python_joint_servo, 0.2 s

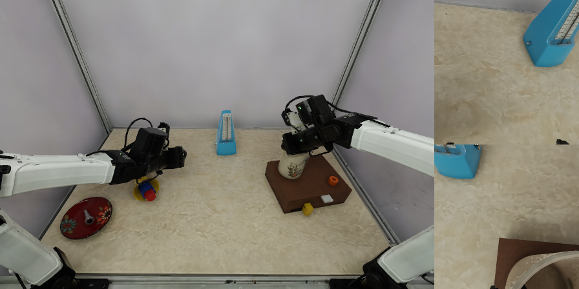R joints 28 84 72 -36 6 8, 370 -228 204, 63 21 -75, 30 -96 -2, 14. L joints -41 87 54 0 -18 -29, 368 152 165, 80 -28 -53, -17 -95 26, 63. Camera -170 7 659, 77 0 -64, 0 -100 0
right.servo_j([0.483, 1.470, 1.264, -0.634, 0.113, 0.147])
right.gripper.move(0.014)
left.servo_j([-0.714, 1.524, 0.945, -0.006, -0.318, -0.510])
left.gripper.move(0.063)

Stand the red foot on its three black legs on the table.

right.servo_j([0.479, 1.496, 1.438, -0.780, 0.108, 0.146])
right.gripper.move(0.000)
left.servo_j([-0.816, 1.508, 0.968, -0.253, -0.564, -0.782])
left.gripper.move(0.062)
